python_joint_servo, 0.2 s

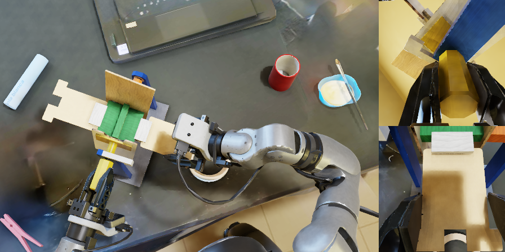R joints -43 -47 18 -29 79 65 -19, 310 -50 160, 59 54 -60, 69 -73 2, 64. L joints -9 46 -2 -15 105 -22 25, 317 98 172, 69 -73 1, 60 56 -57, 26. Camera 96 35 979, 26 -15 -95, -49 -87 0
right.servo_j([-0.752, -0.827, 0.307, -0.515, 1.372, 1.137, -0.327])
right.gripper.move(0.064)
left.servo_j([-0.165, 0.811, -0.043, -0.255, 1.832, -0.384, 0.444])
left.gripper.move(0.026)

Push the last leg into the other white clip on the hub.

right.servo_j([-0.797, -0.797, 0.322, -0.475, 1.376, 1.142, -0.337])
right.gripper.move(0.023)
left.servo_j([-0.171, 0.810, -0.051, -0.250, 1.829, -0.390, 0.460])
left.gripper.move(0.000)
